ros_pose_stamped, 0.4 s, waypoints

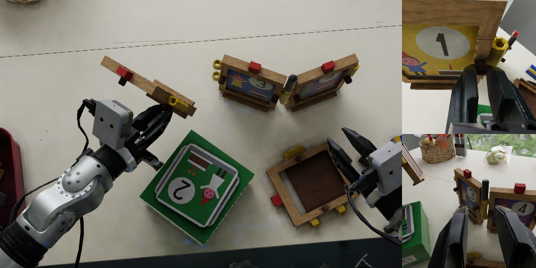R 283 -200 196, 85 49 -21, 50 -87 -2, 24. L 345 56 180, 69 -69 -21, -62 -72 33, 11. Camera 85 14 946, 28 -2 -96, -6 -100 0
right_pose: {position: {x: 0.2833, y: -0.1999, z: 0.1962}, orientation: {x: -0.752, y: -0.194, z: -0.607, w: 0.168}}
right_gripper: {position: 0.0241}
left_pose: {position: {x: 0.3451, y: 0.0559, z: 0.1802}, orientation: {x: 0.759, y: -0.170, z: 0.531, w: 0.336}}
left_gripper: {position: 0.0109}

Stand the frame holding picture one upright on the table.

right_pose: {position: {x: 0.2860, y: -0.2034, z: 0.1995}, orientation: {x: -0.752, y: -0.198, z: -0.610, w: 0.151}}
right_gripper: {position: 0.0254}
left_pose: {position: {x: 0.3820, y: 0.0917, z: 0.1253}, orientation: {x: 0.829, y: -0.169, z: 0.507, w: 0.167}}
left_gripper: {position: 0.0000}
